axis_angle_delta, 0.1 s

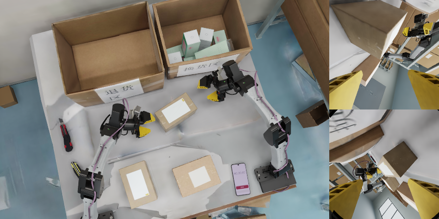R 466 -218 197, 9 81 -58, -49 -47 -74, 94. L 382 79 165, -24 -92 -30, 36 -37 86, 94. Camera 175 63 1568, 18 -5 -98, -27 -96 0

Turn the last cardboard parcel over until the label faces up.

done
